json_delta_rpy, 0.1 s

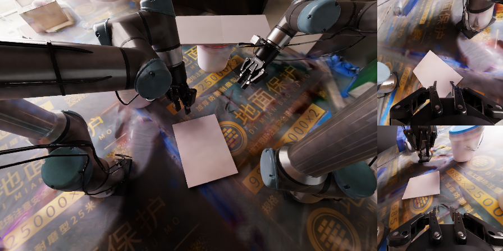R 387 -177 135, -37 48 -80, 93 25 -28, 41. L 229 71 174, -37 -16 -91, 47 82 -34, 40. Camera -64 32 651, 43 3 -90, 2 -100 -2

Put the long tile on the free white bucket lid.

{"right": {"position": {"x": -1.8, "y": 2.6, "z": -0.6}, "rotation": {"roll": -0.5, "pitch": -0.7, "yaw": 0.9}, "grip": 0.46}, "left": {"position": {"x": -5.6, "y": -1.3, "z": -1.9}, "rotation": {"roll": 0.1, "pitch": -0.5, "yaw": 0.1}}}
